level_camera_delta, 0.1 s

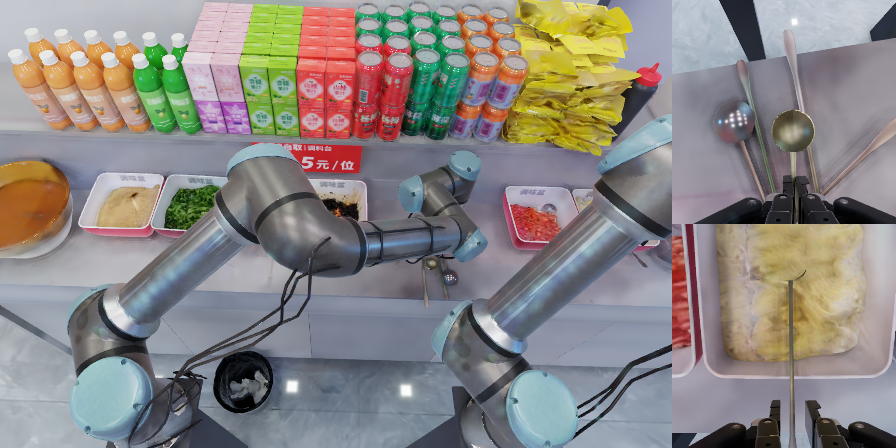R 815 906 570, 0 99 -15, 100 0 -2, 23. L 301 1000 597, -3 99 -11, -98 0 20, 5. Camera 1052, 2 83 56, 100 -3 0

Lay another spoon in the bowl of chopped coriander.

R500496502500500499499 L500491500500500500495
